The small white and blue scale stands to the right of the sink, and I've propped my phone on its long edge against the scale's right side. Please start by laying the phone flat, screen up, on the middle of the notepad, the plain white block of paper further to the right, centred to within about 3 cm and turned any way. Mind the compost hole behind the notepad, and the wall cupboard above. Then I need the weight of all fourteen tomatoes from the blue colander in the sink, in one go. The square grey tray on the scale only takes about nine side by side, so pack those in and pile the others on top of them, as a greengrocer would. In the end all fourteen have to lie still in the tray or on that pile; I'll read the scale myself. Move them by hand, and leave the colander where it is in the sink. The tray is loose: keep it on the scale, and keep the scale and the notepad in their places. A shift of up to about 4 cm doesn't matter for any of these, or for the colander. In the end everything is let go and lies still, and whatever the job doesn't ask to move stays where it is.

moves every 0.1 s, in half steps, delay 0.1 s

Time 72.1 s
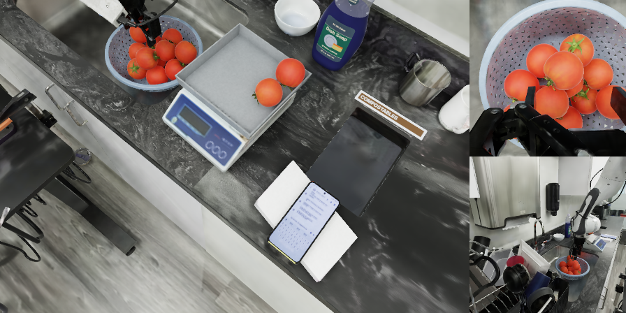C565 R457665404501600501422500563078e389512371

hold
hold
R496498499
R496498499
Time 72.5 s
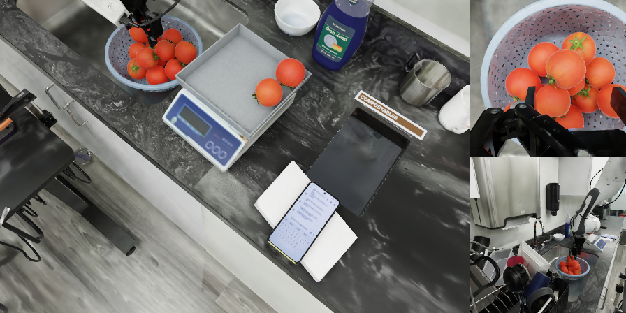C565 R458665404501600501422500563078e390512371

R496498499
R496498499
R496498499
R496498499
R496498499
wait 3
R498528500
R498558502
R498574502
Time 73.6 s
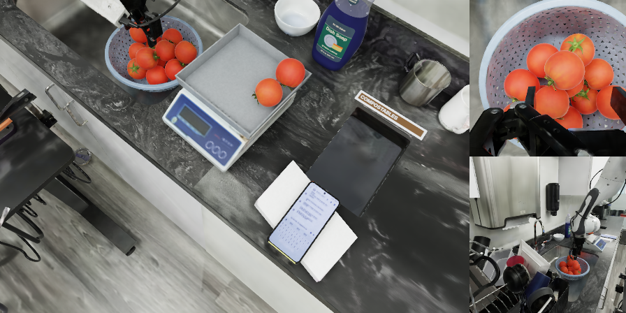C565 R457665404500600501422500562078e390512371

R504588501
R512586502
R517578504
R519568506
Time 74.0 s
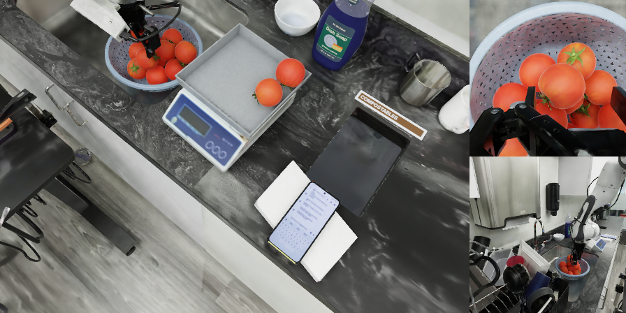C565 R454676403498600500422499562078e394518374

R519550508
R519540508
R517534508
R517532506
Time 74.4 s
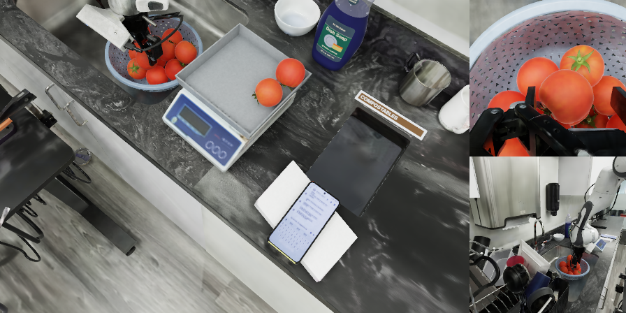C565 R455683403498600500422499562078e398523376

R515530506
R515532504
R515532504
R515530504
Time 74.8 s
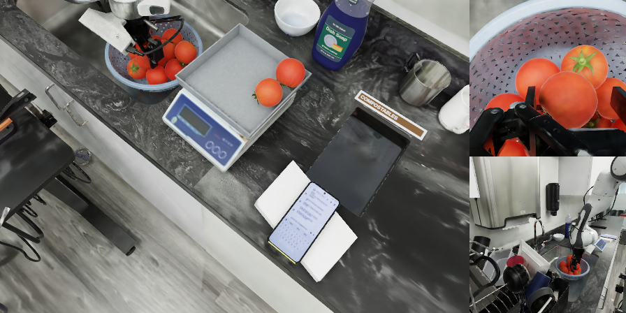C565 R455685403498600500422499562078e399526377

R515524504
R515518504
R515512504
R515510504
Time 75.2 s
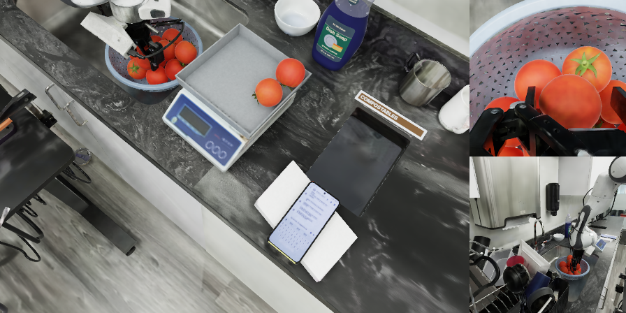C565 R455688403498600500422499562078e400528377

R510508503
R506506501
R502504502
hold
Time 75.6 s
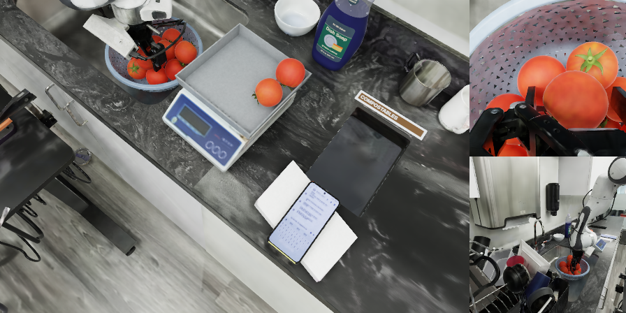C565 R457689404500600501422500562078e401529377

hold
hold
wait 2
R500498498498500502460
R500498498498500502460
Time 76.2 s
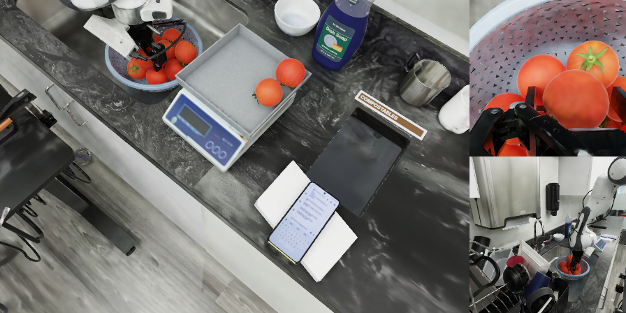C565 R457689404500600501422500562077e401529378

R500498498498500502460
R498498498498500502460
R498500498498500502460
R498500498498500502460
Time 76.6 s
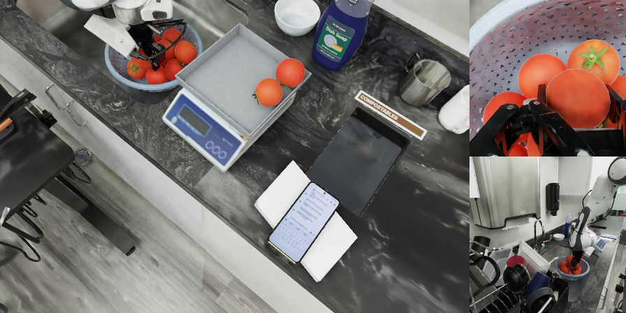C565 R457689404500600501422500562059e401529377

R498500498498500502460
hold
hold
hold
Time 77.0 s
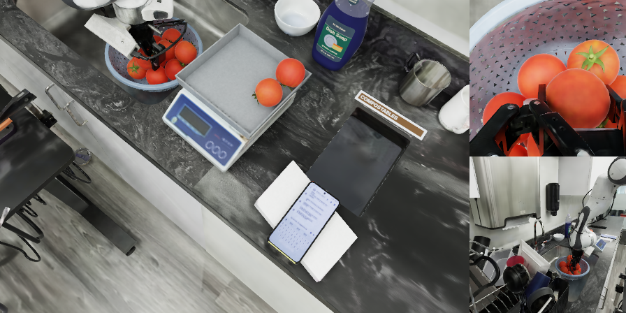C565 R457689404499600501422499562059e401529377

hold
R498466498
R498432498
R507398489500502498490
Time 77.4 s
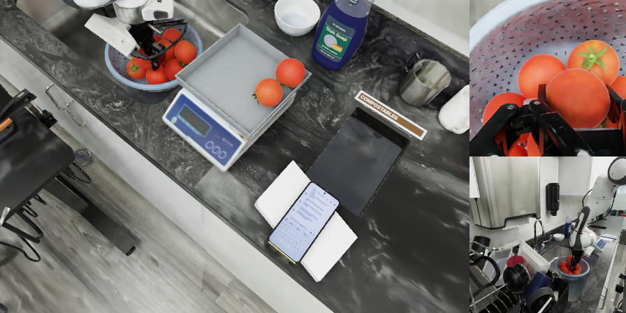C565 R457689404499600500422499562058e401529378

R516368480499502496490
R531352460497502494490
R539350440497502492490
R543354426495502493490
